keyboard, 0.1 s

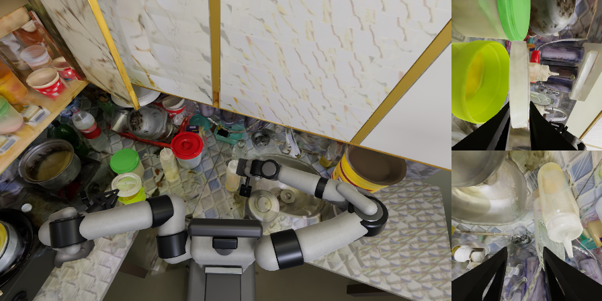R 121 893 469, 10 91 41, -97 0 23, 43. L -454 975 394, 49 25 83, 12 -97 22, 20. Camera 1167, 2 84 54, 100 -2 0

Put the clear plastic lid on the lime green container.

L> f5 w1 x5
